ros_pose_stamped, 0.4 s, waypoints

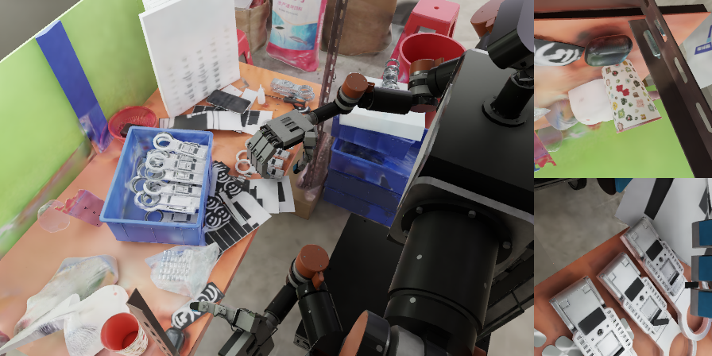R 441 -91 41, -4 14 -99, -89 -45 -3, 68, tips -99 -55 142, -118 -139 144, -91 -155 141, -63 -171 138. L 386 485 148, 94 2 -33, -13 95 -30, 144, tips -105 35 147, -157 204 127, -127 222 126, -95 234 127. Camera 128 617 1039, 28 -53 -80, -88 -47 0
right_pose: {position: {x: 0.4409, y: -0.0906, z: 0.0406}, orientation: {x: -0.849, y: 0.523, z: 0.055, w: 0.051}}
right_gripper: {position: 0.0678}
right_thumb: {thumb_x: -0.0995, thumb_y: -0.0550, thumb_z: 0.1421}
right_index: {index_x: -0.1180, index_y: -0.1386, index_z: 0.1441}
right_middle: {middle_x: -0.0907, middle_y: -0.1550, middle_z: 0.1413}
right_ring: {ring_x: -0.0632, ring_y: -0.1708, ring_z: 0.1381}
left_pose: {position: {x: 0.3858, y: 0.4853, z: 0.1481}, orientation: {x: -0.141, y: 0.804, z: -0.086, w: 0.571}}
left_gripper: {position: 0.1445}
left_thumb: {thumb_x: -0.1046, thumb_y: 0.0353, thumb_z: 0.1471}
left_index: {index_x: -0.1568, index_y: 0.2045, index_z: 0.1272}
left_middle: {middle_x: -0.1270, middle_y: 0.2218, middle_z: 0.1263}
left_ring: {ring_x: -0.0945, ring_y: 0.2344, ring_z: 0.1267}

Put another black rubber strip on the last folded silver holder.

right_pose: {position: {x: 0.4411, y: -0.0907, z: 0.0371}, orientation: {x: -0.851, y: 0.519, z: 0.055, w: 0.051}}
right_gripper: {position: 0.0686}
right_thumb: {thumb_x: -0.0997, thumb_y: -0.0551, thumb_z: 0.1421}
right_index: {index_x: -0.1175, index_y: -0.1379, index_z: 0.1440}
right_middle: {middle_x: -0.0911, middle_y: -0.1556, middle_z: 0.1414}
right_ring: {ring_x: -0.0636, ring_y: -0.1714, ring_z: 0.1382}
left_thumb: {thumb_x: -0.1045, thumb_y: 0.0355, thumb_z: 0.1471}
left_index: {index_x: -0.1571, index_y: 0.2049, index_z: 0.1269}
